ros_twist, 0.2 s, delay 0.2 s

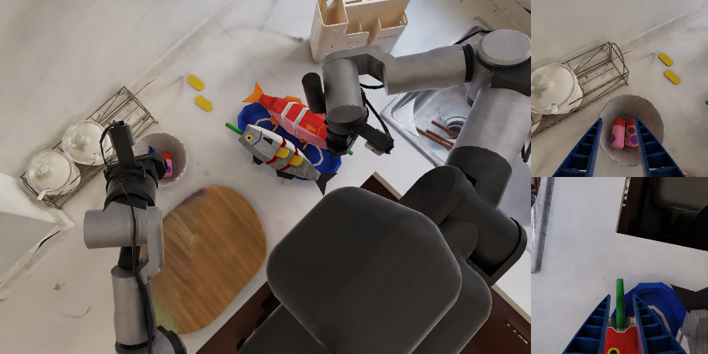R 209 -311 243, -26 -6 -96, -22 98 0, 28. L 514 54 324, 61 -35 -71, -50 -87 0, 39. Camera 141 30 1240, 15 -15 -98, -70 -71 0

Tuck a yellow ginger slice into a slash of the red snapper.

right_twist: {linear: {x: 0.002, y: -0.003, z: 0.168}, angular: {x: 0.00, y: -0.01, z: 0.02}}
right_gripper: {position: 0.042}
left_twist: {linear: {x: 0.000, y: 0.000, z: 0.000}, angular: {x: 0.00, y: 0.00, z: 0.00}}
left_gripper: {position: 0.040}
